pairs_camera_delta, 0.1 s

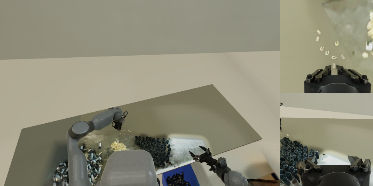R 389 399 974, -33 -16 93, 91 -31 27, 89. L -195 356 1324, 2 67 74, -53 64 -56, 16. Camera 1236, -1 -67 -75

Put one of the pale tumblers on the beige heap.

L: position x=+0 y=+3 z=+3 grip=-1
